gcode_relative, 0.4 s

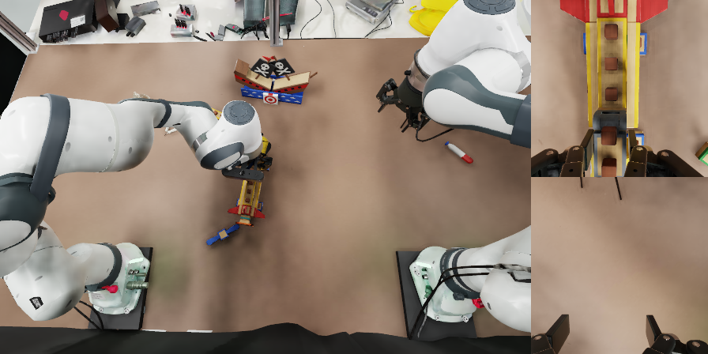R 399 -327 290, 0 0 -100, -74 -67 0, 81. L 323 82 100, -1 0 -100, 15 99 0, 39. Camera 10 0 946, 31 4 -95, 1 -100 -4

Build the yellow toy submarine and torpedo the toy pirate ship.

T1 G91 G1 X0.0 Y0.0 Z0.0 A0.0 B0.0 C0.0 S81.2
T2 G91 G1 X-0.2 Y0.3 Z-0.3 A0.0 B0.0 C0.0 S49.8
